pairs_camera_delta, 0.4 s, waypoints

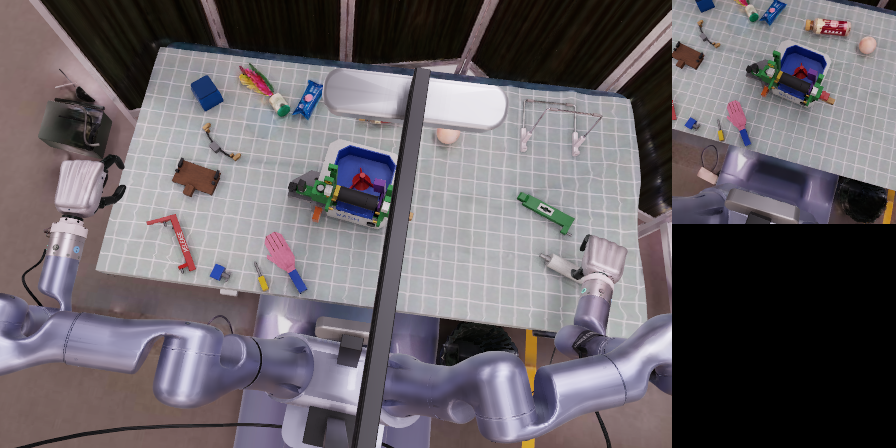R 570 86 1097, -25 6 97, 41 -90 16, 49, tips -32 90 120, -48 128 139, -41 79 80, -55 82 68, -71 77 58. L -438 -95 960, 48 -20 85, 6 -96 -26, 32, tips 10 100 122, 30 123 149, 33 77 94, 46 80 80, 63 78 73. Camera 1177, 0 -28 -96

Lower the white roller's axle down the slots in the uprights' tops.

R: position x=+1 y=+14 z=+60 rotation rx=-6.5 ry=+2.3 rz=+5.1 grip=+7 thumb thumb_x=+0 thumb_y=+0 thumb_z=+0 index index_x=+0 index_y=+0 index_z=+0 middle middle_x=+0 middle_y=+0 middle_z=+0 | L: position x=+0 y=+0 z=+0 rotation rx=+0.0 ry=+0.1 rz=+0.0 grip=+6 thumb thumb_x=+0 thumb_y=+0 thumb_z=-1 little little_x=+0 little_y=+0 little_z=+0
